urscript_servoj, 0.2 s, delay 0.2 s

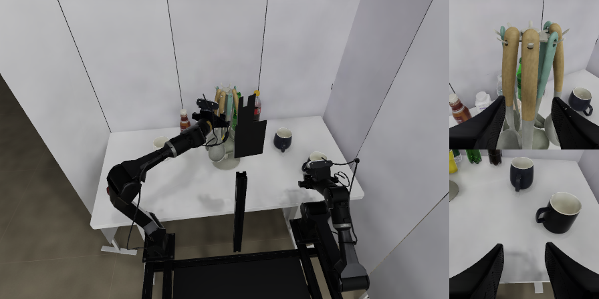R joints -1 1 -28 -3 65 -2, 106 -312 186, 82 -3 -57, 0 -100 5, 43. L joints -57 76 -73 62 36 -64, 319 32 363, 86 -43 -27, -45 -89 -2, 50. Camera -544 105 1044, 69 -8 -71, -12 -99 0
servoj([-0.0149, 0.0213, -0.4880, -0.0481, 1.1372, -0.0353]) # right
rq_move(145) # right
servoj([-0.9878, 1.3196, -1.2810, 1.0816, 0.6224, -1.1164]) # left
rq_move(128) # left

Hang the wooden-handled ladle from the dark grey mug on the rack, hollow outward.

rq_move(143) # right
servoj([-0.9786, 1.0073, -1.0595, 0.7704, 0.7346, -0.8734]) # left
rq_move(76) # left
